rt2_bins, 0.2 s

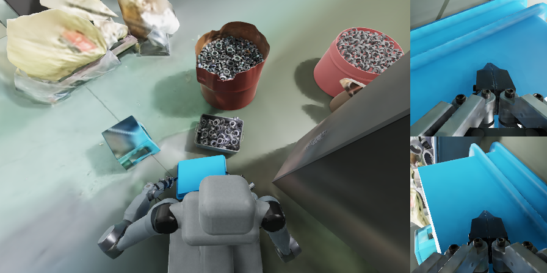R 307 -116 101, 74 49 -45, -39 -24 -89, 0. L 272 276 103, 44 -47 -77, 86 -5 52, 0. Camera -2 55 1550, 40 0 -92, -2 -100 0

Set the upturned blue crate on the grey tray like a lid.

0 127 132 131 128 126 127 255 129 122 132 129 128 128 255
